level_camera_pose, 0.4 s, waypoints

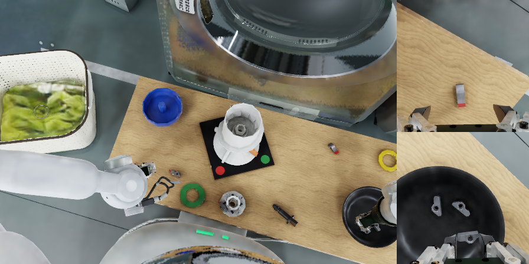R 438 1099 123, 0 100 0, -88 0 -47, 27. L -180 1091 258, -9 94 33, -97 0 -25, 80. Camera 1264, 0 95 32, 100 0 0
R610775281500600500412500453027 L455773315491594533403500475080

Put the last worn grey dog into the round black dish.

R610778281500600500412500452024 L455773314491594533403500475081
